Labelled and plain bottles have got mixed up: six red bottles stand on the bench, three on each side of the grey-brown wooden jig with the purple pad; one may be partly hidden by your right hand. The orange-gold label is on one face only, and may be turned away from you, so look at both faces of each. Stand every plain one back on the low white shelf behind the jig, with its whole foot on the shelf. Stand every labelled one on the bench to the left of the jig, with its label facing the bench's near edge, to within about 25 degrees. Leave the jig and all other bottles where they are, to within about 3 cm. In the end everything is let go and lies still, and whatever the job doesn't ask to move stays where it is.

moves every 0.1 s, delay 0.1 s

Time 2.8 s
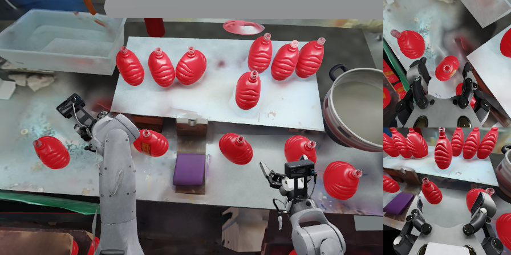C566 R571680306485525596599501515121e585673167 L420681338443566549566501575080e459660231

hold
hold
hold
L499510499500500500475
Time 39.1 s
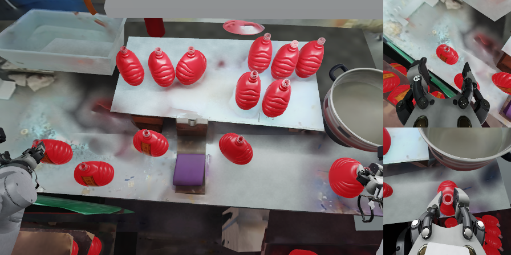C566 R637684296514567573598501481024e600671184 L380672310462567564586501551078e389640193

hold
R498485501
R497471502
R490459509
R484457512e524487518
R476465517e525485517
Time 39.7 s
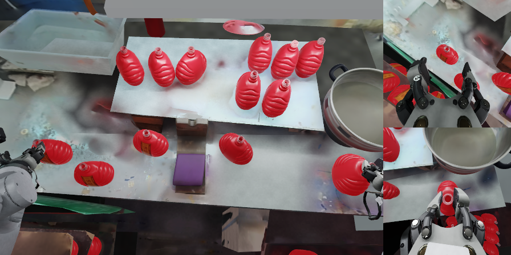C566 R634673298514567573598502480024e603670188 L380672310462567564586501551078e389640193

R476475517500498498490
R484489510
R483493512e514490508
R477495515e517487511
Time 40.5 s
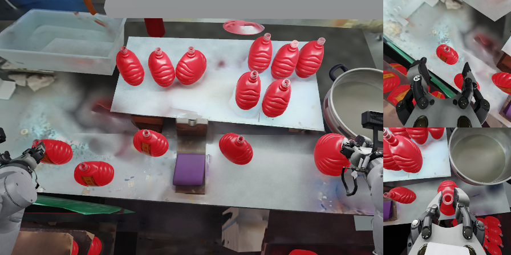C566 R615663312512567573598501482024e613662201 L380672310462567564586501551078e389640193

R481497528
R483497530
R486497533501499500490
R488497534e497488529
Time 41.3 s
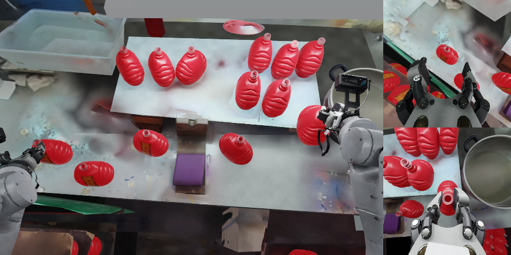C566 R606661337511567573599501484024e611653223 L380672310462567564586501551078e389640193

R503498536
R504498534
R502499521
R501500518
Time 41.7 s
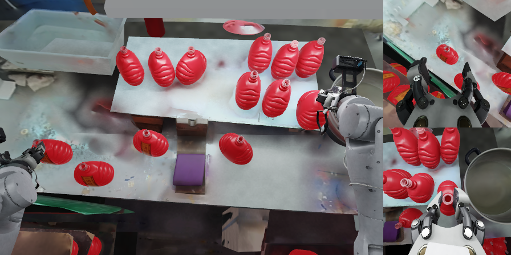C566 R608661350511567574599501485024e607649233 L380672310462567564586501551078e389640193

R501502520e495488514
R501502519e495487514
R501501514
R500504510
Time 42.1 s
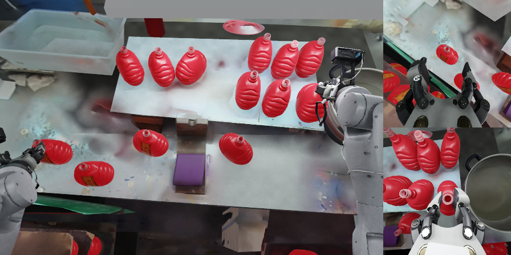C566 R609661357511567574599501485024e605645237 L380672310462567564586501551078e389640193

R499507507
R500508505
R500508504
R499506504
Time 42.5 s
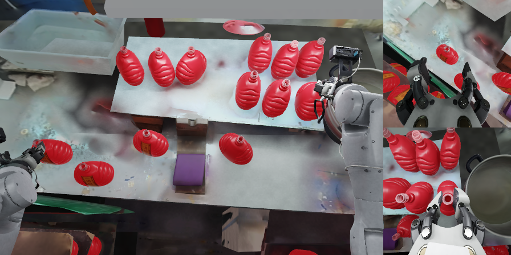C566 R610664360511567574599501485024e604644239 L380672310462567564586501551078e389640193

R499507504
R499506504
R499504502
R499501501
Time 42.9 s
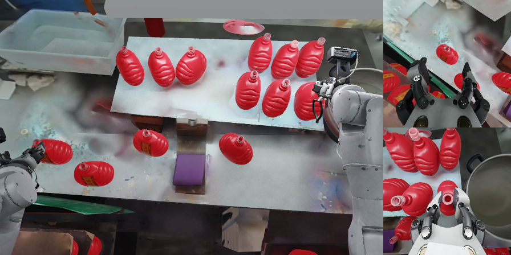C566 R610666361511567573599501485024e603644239 L380672310462567564586501551078e389640193

hold
hold
R499500501500499499540
R499500501500499499540
R499501500499500500540
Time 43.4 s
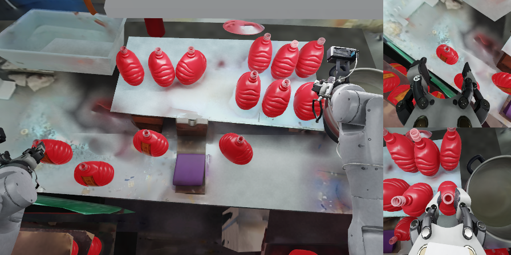C566 R610665362511566574599500485041e603644240 L380672310462567564586501551078e389640193

R499505498498500500529
R499491498499500500515
R499476498499500500507
R490462495501497500500
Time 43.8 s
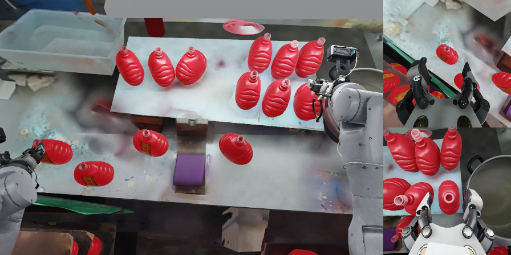C566 R609663361511568573599500485078e603643240 L380672310462567564586501551078e389640193

R481459490501494500500
R471460484501492500500
R466460481501491500500
R478476488500494500500
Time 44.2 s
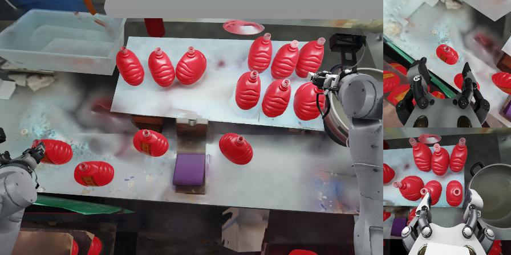C566 R600647356504567574600501494079e605640241 L380672310462567564586501551078e389640193

R494491497
hold
R501502499
R501502499
R501502499
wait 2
R490511497500497498500e499507496
R462536488500490496500e496523487
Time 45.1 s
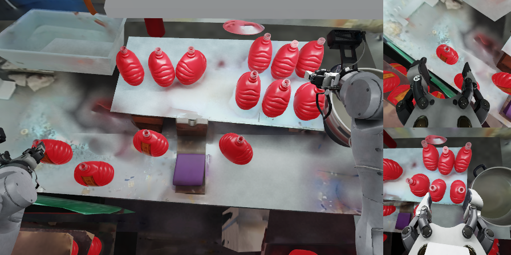C566 R596644354501567574600500498079e605641240 L380672310462567564586501551078e389640193

R426566473499481496500e492540473
R400585452498474498500e489549461
R393583435498473501500e490549453
R406565431498477504500e491539455
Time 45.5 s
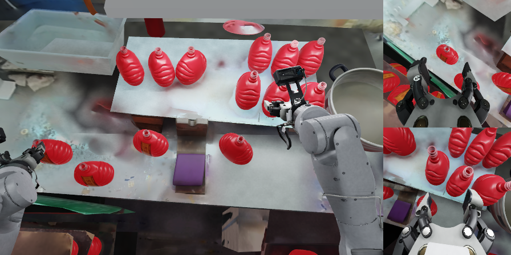C566 R566668343484567572597496525079e602654231 L380672310462567564586501551078e389640193

R437539448498484504500e494524468
R474515476499493503500e497510485
R495501496
R500498501
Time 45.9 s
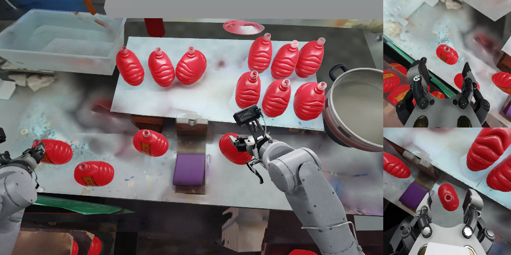C566 R544682327468568566590501543079e599663220 L380672310462567564586501551078e389640193

R499498501
hold
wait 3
R500509500501500500476
R500517500501500500476
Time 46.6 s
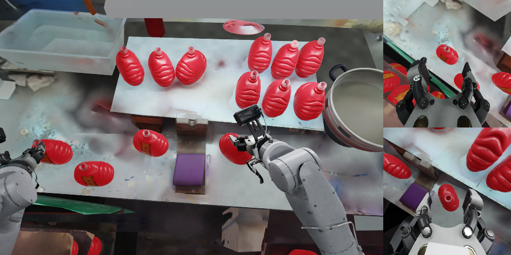C566 R544682327467567567590501543075e599664219 L380672310462567564586501551078e389640193

R500522498499500499485
R500518498
R500514499
R500513499
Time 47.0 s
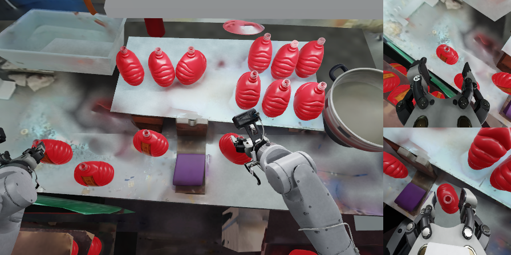C566 R544688327468566568590500543056e599665217 L380672310462567564586501551078e389640193

R500511499
R499510498
R500510499
R500510499
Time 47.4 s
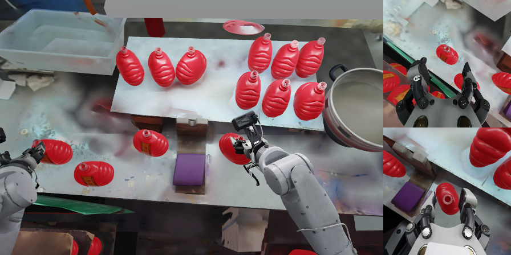C566 R544692327468566568590500543056e599665216 L380672310462567564586501551078e389640193

R500509499
R499505498
R499503498
hold
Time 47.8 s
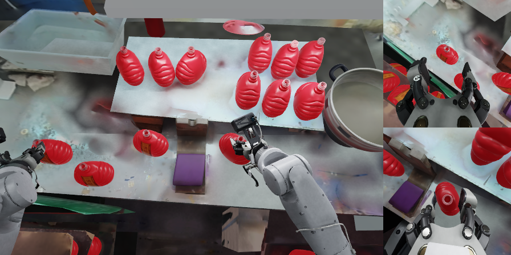C566 R544694327468567567590500543056e598666216 L380672310462567564586501551078e389640193

hold
R499501499499500500460
R499501499499500500460
R500500500500500500460
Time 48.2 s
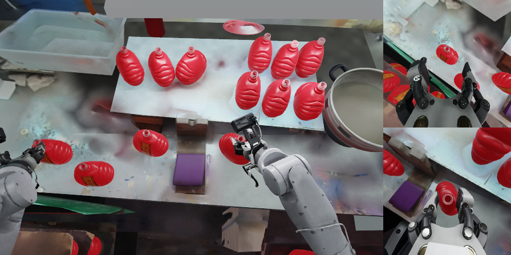C566 R544694327468567567590500543034e598666216 L380672310462567564586501551078e389640193

R500500500500500500476
R500500500500500500477
R500500500500500500477
R500500500500500500477
R500480500
R500460500
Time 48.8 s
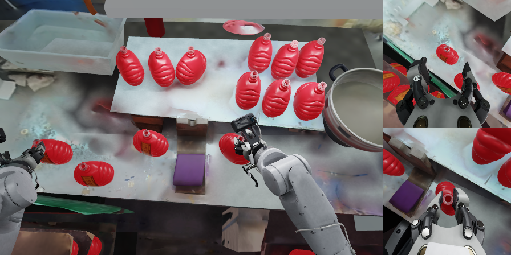C566 R544694326468568566590501543023e598666216 L380672310462567564586501551078e389640193

R500462505
R500478507504500501490
R501496502
R500497501
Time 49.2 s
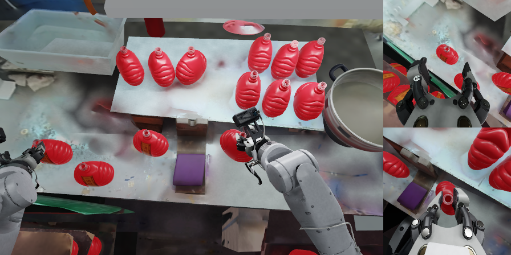C566 R544685327468568566590501543023e599664219 L380672310462567564586501551078e389640193

R500496502
R500496502
R500496502
R500497501
R500497501
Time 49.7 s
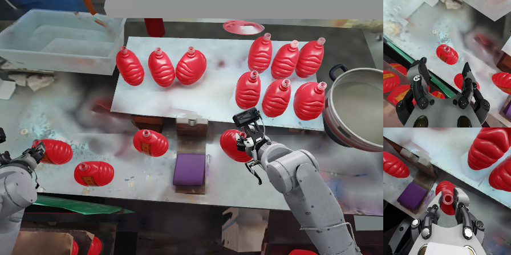C566 R544685327468567567590501543023e599664218 L380672310462567564586501551078e389640193

R500498501
hold
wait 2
R500485500
R500470501
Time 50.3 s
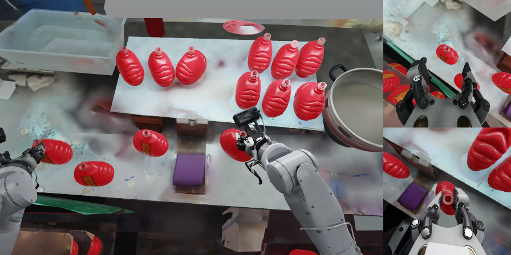C566 R544684327468567567590500543023e599664219 L380672310462567564586501551078e389640193

R498450505
R496442507
R491441514
R488446520
